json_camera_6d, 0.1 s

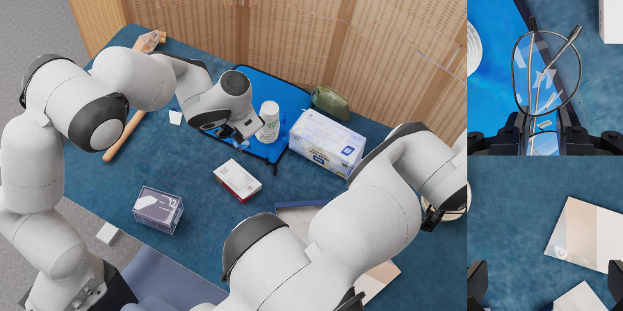R 453 129 1119, 1 51 86, -55 72 -42, 85. L -1 -74 1467, -1 30 95, -77 60 -20, 19. Camera 1319, 0 -50 -86
{"right": {"position": [0.453, 0.129, 1.119], "rotation": [0.837, 0.462, -0.292, -0.547, 0.722, -0.424], "gripper": 0.085}, "left": {"position": [-0.001, -0.074, 1.467], "rotation": [0.632, 0.742, -0.224, -0.775, 0.600, -0.198], "gripper": 0.019}}

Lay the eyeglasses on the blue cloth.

{"right": {"position": [0.453, 0.129, 1.119], "rotation": [0.837, 0.463, -0.291, -0.547, 0.722, -0.424], "gripper": 0.085}, "left": {"position": [0.008, -0.066, 1.505], "rotation": [0.589, 0.778, -0.219, -0.808, 0.562, -0.177], "gripper": 0.000}}
